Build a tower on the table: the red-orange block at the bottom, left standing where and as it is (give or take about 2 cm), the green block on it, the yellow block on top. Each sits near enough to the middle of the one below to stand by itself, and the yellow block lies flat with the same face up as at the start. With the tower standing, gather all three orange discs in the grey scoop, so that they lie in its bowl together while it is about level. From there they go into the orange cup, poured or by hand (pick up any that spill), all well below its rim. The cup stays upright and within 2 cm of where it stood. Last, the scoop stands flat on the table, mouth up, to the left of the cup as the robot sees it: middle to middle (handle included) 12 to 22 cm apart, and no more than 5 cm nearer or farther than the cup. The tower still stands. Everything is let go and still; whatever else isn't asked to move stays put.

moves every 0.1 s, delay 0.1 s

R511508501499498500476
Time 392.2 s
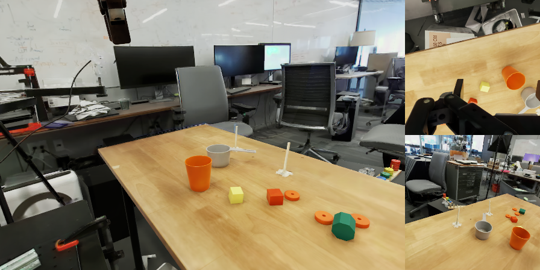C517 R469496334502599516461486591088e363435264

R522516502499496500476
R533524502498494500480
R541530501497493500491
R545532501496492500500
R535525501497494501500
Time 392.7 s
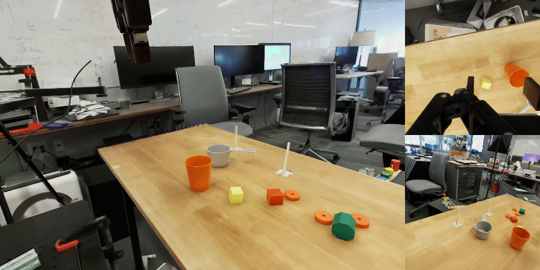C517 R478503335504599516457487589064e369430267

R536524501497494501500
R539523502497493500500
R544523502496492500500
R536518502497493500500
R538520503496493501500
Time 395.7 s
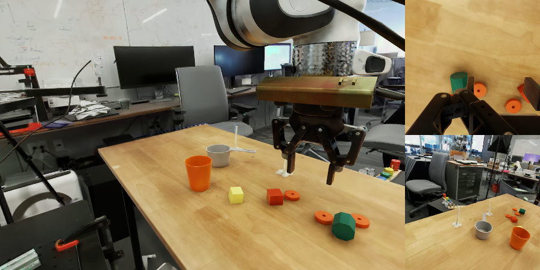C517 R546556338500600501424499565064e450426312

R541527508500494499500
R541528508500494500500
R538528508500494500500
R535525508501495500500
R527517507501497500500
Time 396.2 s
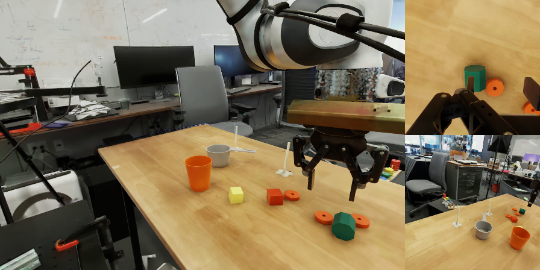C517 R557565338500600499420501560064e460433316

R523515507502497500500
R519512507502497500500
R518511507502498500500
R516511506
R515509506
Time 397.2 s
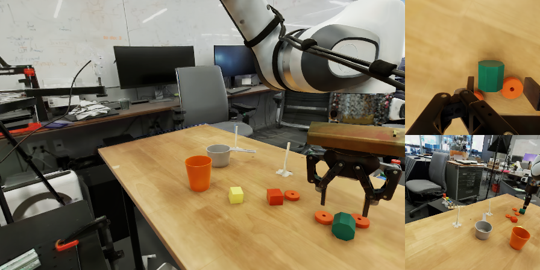C517 R563573339499600497418501558064e467441319

R509504505
R509502506
R508501506
R508501506
R508501505
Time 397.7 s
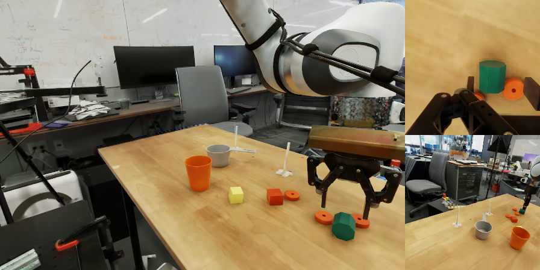C517 R563574339499600498418501558064e468442319

R507501504
R505501502
R503501501
hold
hold
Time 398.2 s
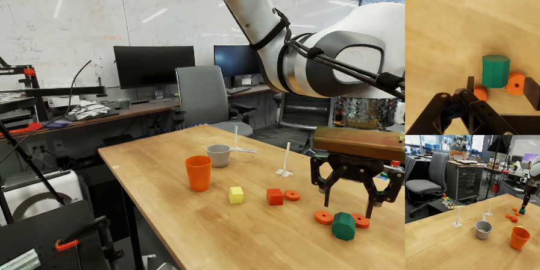C517 R565574340500600500418500557064e469443318

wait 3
R497510498
R496521496
R496528496
R496531496
R496522497500499500489
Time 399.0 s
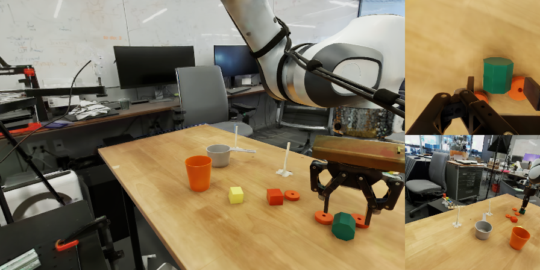C517 R565581339500600500418500557064e471445319

R497513499500499500489
R498504500500500500483
R499500500500500500492
R499498500500500500460
R499499500500500500460
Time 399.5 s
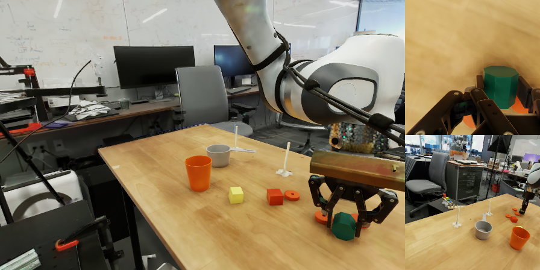C517 R565584339500600499418500557041e472448319

R499499500500500500460
R499499500500500500462
R499499500500500500463
R499499500500500500463
R494488496
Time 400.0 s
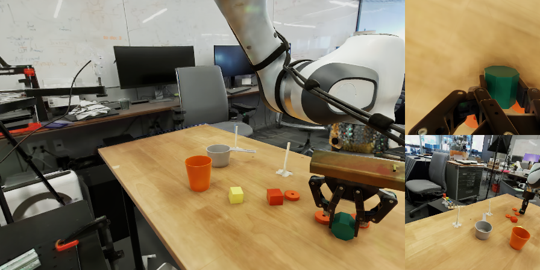C517 R565584339500600499418500557037e471447319

R489477493500502500490
R476466505500508500490
R463458518500514501490
R455461529500517501490
R453468534499518502490
R455476532498517502490
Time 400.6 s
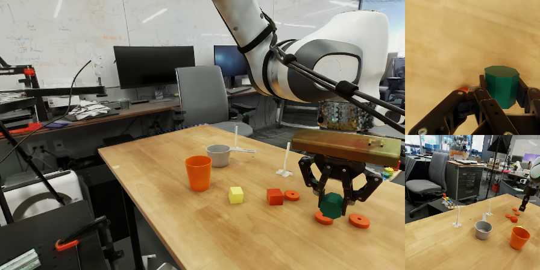C517 R558573348501600502425500566037e465440320

R458483529498518502490
R461486527498518502490
R468489519498516502490
R471491517498515502490
R474493515498514501490
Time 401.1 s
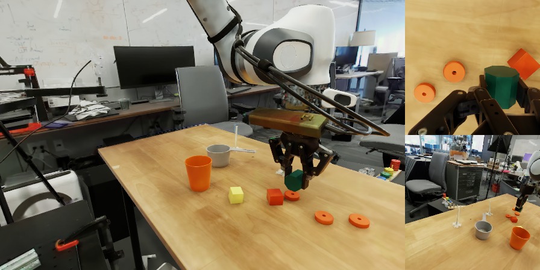C517 R547569362501600502438499578037e458435324

R476495513498513501490
R479499510498511501490
R482502506498509501490
R486504502498508501490
R489504500498507501490
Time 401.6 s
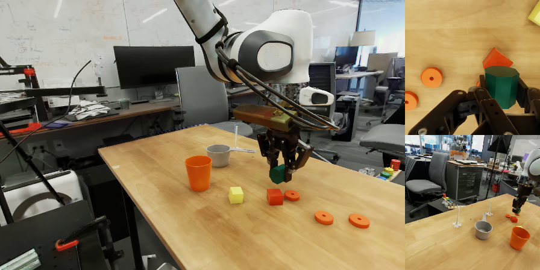C517 R542570369500600501446499584037e455435327

R491504499498506500490
R493506498498505500490
R495509497498504500490
R496511496498504500490
R497511496498503499490
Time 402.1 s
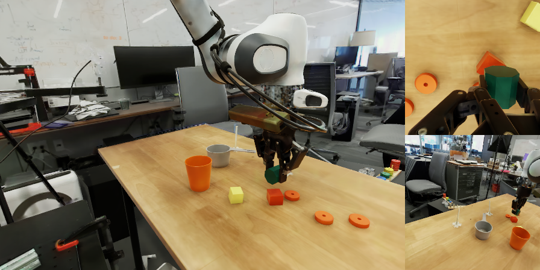C517 R540571369499600501448499585037e455435327

R498508496498503499490
R497506497498503499490
R497503497499503500490
R497502497499503500490
R497502497499503500490
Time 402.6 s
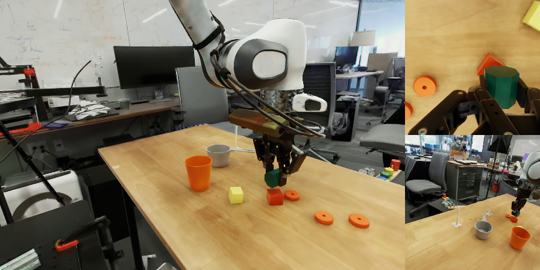C517 R540573369499600501448499586037e455436328

R498502496498503499490
R498502496498503499490
R498501497
R499501498
hold
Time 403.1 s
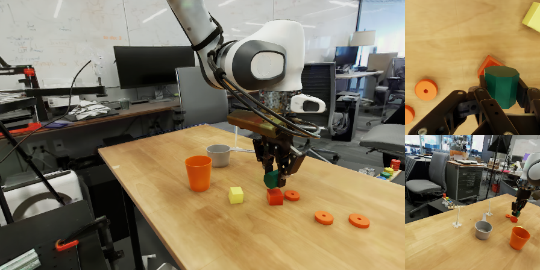C517 R539573369500600500451500587037e455436329

hold
hold
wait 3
R501504499
R503509499
R503511499
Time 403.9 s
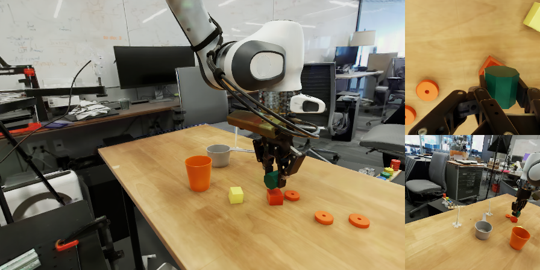C517 R540574368500600499451501587037e455436329

R502511500
R502509500
R502506501
R502504502
R502504502
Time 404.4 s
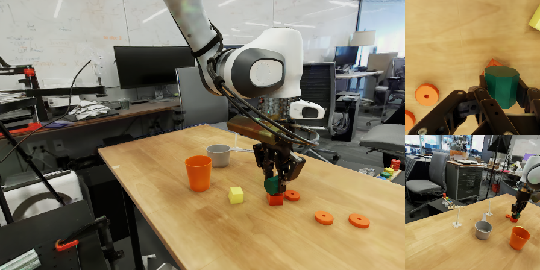C517 R540577368500600499451501587037e456437330

R502503503501499501525
R502502503501499501525
R503502503501499501525
R503502503501499501517
R503501503501499501508
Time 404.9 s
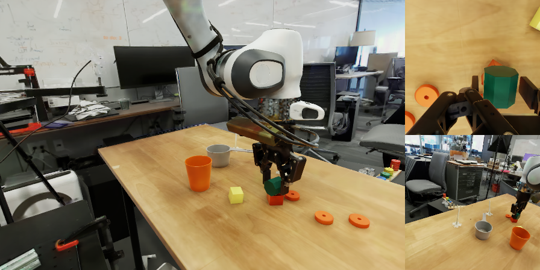C517 R540577368500600498451501587063e456438330

R503501503
R502501503
R501501502
hold
hold
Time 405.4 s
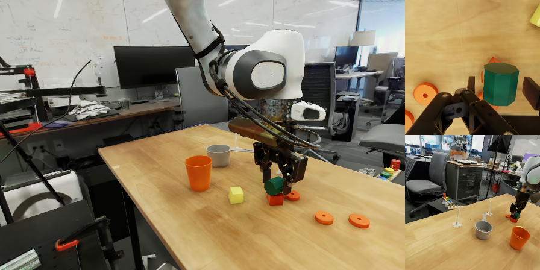C517 R541578368500600499451501587062e457438330

hold
hold
hold
hold
hold
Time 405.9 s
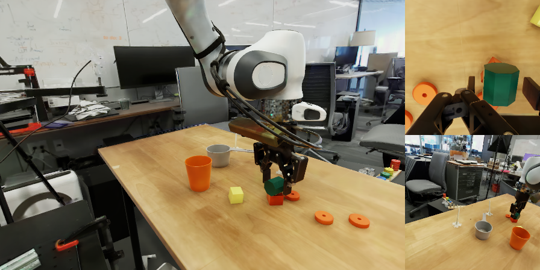C517 R540578368500600499450501587062e457438330

hold
R498487500
R497475499
R485462500501506500500
R474453500500512499500
R461463500500519499500
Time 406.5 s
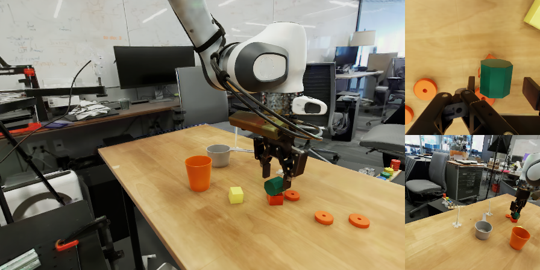C517 R540571370499600501453499588062e454435328

R450478500499523499500
R447496499498523499500
R450508497498523499500
R467509494498517498500
R474511494499515497500
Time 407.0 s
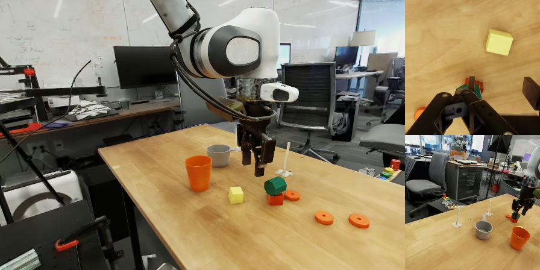C517 R524568373497600500475499597062e446429327

R480510494499514497500
R483508495500512497500
R485509496500510497500
R488510496500509497500
R489510497500508498500
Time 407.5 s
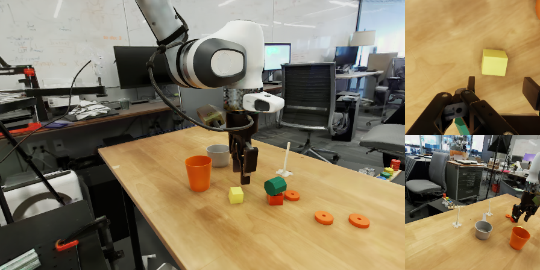C517 R519572373498600499486500599062e445429328

R491510497500507498500
R494509498500506498500
R496510498500505497500
R497511498500504497500
R497512498500504497500
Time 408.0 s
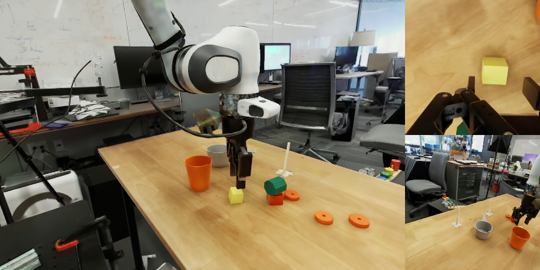C517 R517575372498600499489500599062e445429329

R497511498500504498500
R497508499500504498500
R497505500501503498500
R498503500501503498500
R498502500501503498500
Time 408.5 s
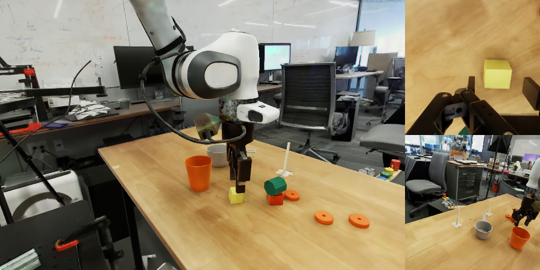C517 R517577372498600499490501599062e445430330

R498502500500503498500
R497502499500502498500
R497502499
R498501499
hold
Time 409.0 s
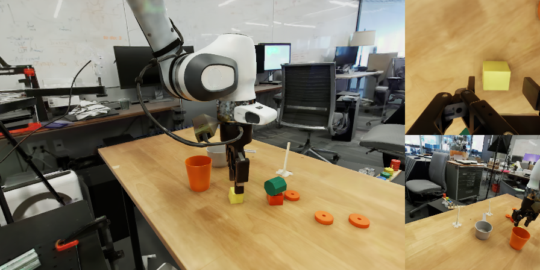C517 R516578372499600500492500600062e445430330

R501499499
R502498498
R501498498
R501498499
hold
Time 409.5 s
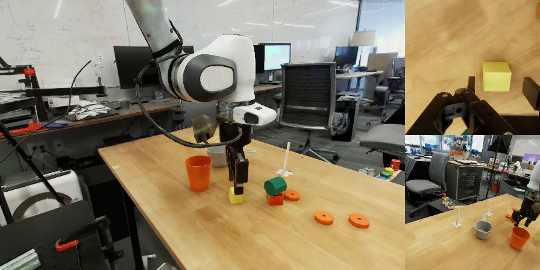C517 R516578372500600500492500600062e445430330

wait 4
R501506500
R501514500
R501519500
R501523501
R501521502500500500487
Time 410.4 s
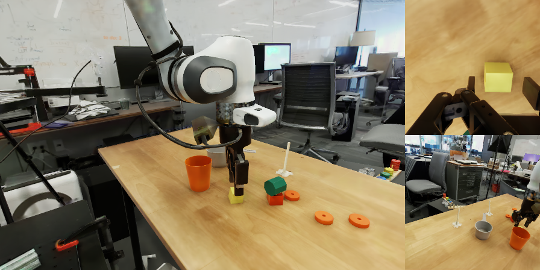C517 R516580371500600499492501600062e445431331

R501517503501500500487
R501512505501500501482
R501509505502500501492
R502507506502500501460
R502507506502501501460
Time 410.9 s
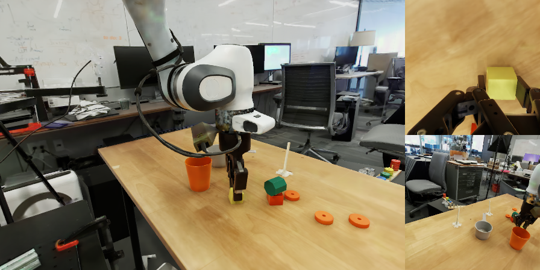C517 R516582371500600498492502600038e447432333

R502507505502501501462
R502507504501500501466
R502507503501499500466
R501507502500499500466
R500494500
